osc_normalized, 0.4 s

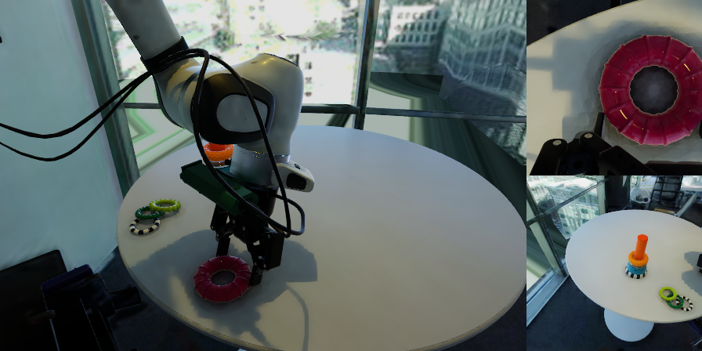R 418 -80 8, -31 -3 -95, -7 100 -1, 87. Camera 203 -435 410, 54 70 -47, 78 -62 -2

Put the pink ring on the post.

[0.088, 0.145, 0.339, 0.000, 0.000, 0.000, -0.08]
